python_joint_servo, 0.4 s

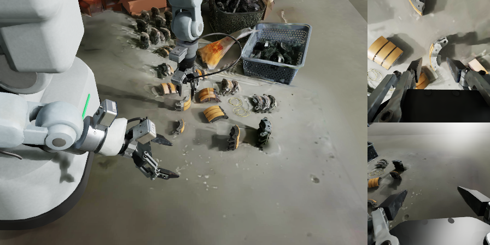R joints -114 71 28 123 12 -14 3, 307 -211 237, 81 12 -57, 14 -99 -1, 101. L joints -23 -69 137 -86 -39 8 9, 348 257 57, 0 0 -100, -87 50 0, 50. Camera 314 -770 906, 2 72 -69, 100 -2 0
right.servo_j([-1.984, 1.242, 0.490, 2.151, 0.217, -0.245, 0.055])
right.gripper.move(0.101)
left.servo_j([-0.405, -1.204, 2.390, -1.499, -0.673, 0.133, 0.156])
left.gripper.move(0.050)

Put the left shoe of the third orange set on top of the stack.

left.servo_j([-0.409, -1.197, 2.263, -1.583, -0.856, 0.313, 0.150])
